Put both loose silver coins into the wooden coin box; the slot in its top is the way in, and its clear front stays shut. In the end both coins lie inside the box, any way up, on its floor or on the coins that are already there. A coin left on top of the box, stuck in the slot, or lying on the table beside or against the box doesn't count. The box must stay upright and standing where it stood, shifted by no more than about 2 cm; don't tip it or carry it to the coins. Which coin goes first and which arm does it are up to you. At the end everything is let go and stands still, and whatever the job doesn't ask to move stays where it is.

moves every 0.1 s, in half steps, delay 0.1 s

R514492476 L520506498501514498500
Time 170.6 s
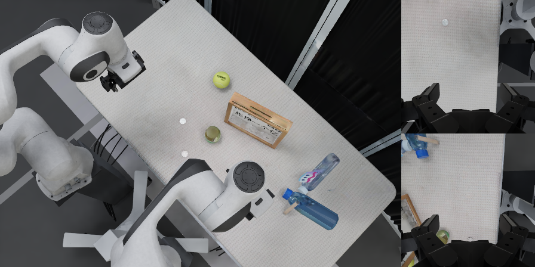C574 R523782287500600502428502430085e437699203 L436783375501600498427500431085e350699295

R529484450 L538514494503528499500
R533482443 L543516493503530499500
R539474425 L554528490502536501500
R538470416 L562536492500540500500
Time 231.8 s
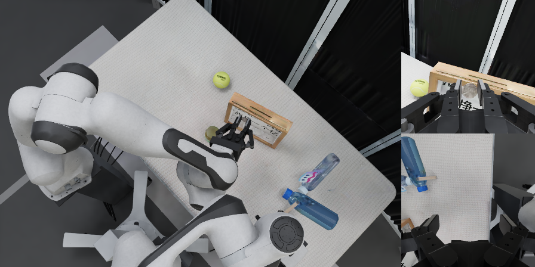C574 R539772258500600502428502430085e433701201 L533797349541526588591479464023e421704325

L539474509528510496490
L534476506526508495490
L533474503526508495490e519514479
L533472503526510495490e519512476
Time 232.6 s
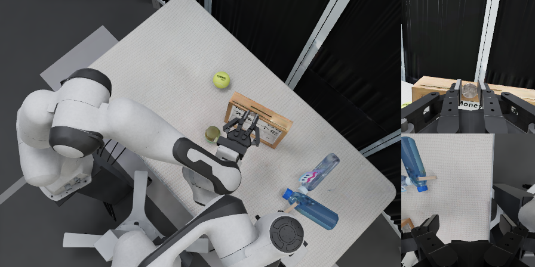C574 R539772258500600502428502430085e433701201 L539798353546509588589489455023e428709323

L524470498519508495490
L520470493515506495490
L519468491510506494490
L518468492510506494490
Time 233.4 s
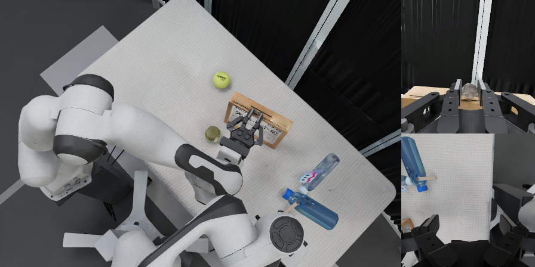C574 R539772258500600502428502430085e433701201 L542795354548501588587492452023e429710320

L499496497
hold
hold
hold
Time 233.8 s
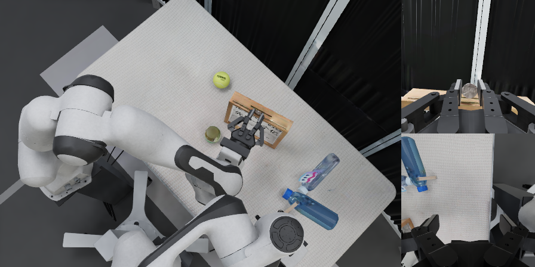C574 R539772258500600502428502430085e433701201 L543794353549500587587492452023e429710320

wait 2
L503500506
L508502510
L510502511
L515506511
L516510512
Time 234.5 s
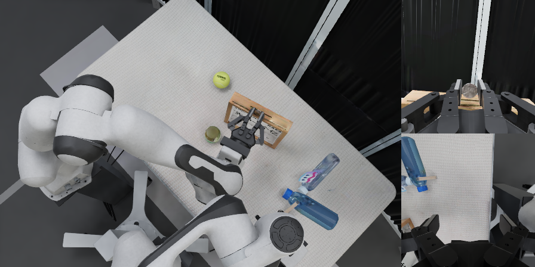C574 R539772258500600502428502430085e433701201 L543794354548499587587492452023e429710320

L517518510
L517524507e514514492
L515524506e514512492
L515522502
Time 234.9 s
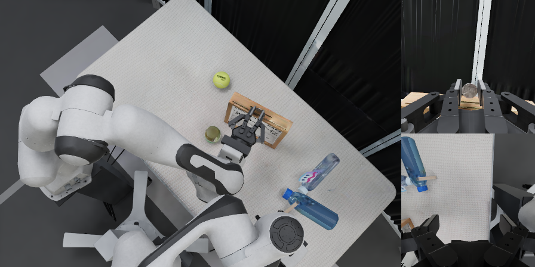C574 R539772258500600502428502430085e433701201 L544794356548498588587492452023e430710320

L513518498
L512516495494502499490
L511514497494502499490
L510514499494502499490
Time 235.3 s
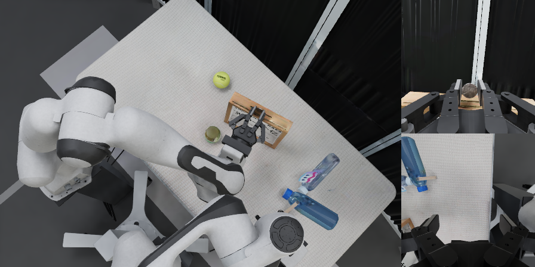C574 R539772258500600502428502430085e433701201 L544795356549498587587493451023e431711319

L509512501494500499490
L506510501
L503508499
L498504499
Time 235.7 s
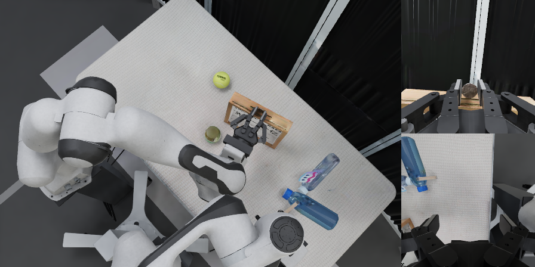C574 R539772258500600502428502430085e433701201 L545796356549500587587492451023e431712319

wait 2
L496498500
L496498500
L496502500
L497506501
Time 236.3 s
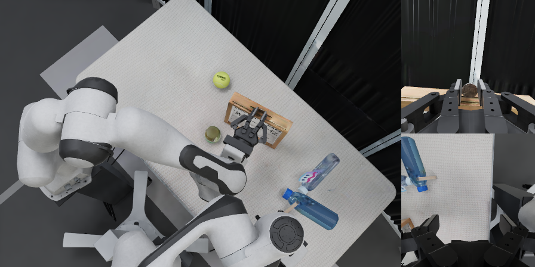C574 R539772258500600502428502430085e433701201 L546797355549500587587491451023e432712319

L497508501
L497510501
L497510501
L497508501
